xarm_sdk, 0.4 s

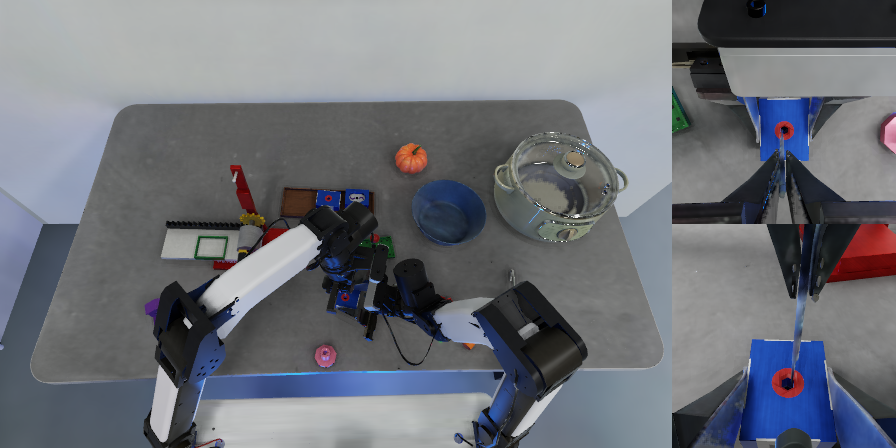R 280 -26 27, 23 83 -50, 96 -27 0, 46. L 283 -25 110, -4 -16 -99, -97 26 0, 3. Camera -2 3 914, 47 -1 -88, -3 -100 0
right.set_servo_cartesian([280.2, -26.3, 27.1, -180.0, -59.9, 74.5])
right.set_gripper_position(443)
left.set_servo_cartesian([283.1, -24.5, 109.8, -180.0, -9.3, -105.1])
left.set_gripper_position(32)

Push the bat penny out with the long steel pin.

right.set_gripper_position(4)
left.set_servo_cartesian([256.7, -18.8, 153.0, -179.8, -9.4, -101.3])
left.set_gripper_position(0)
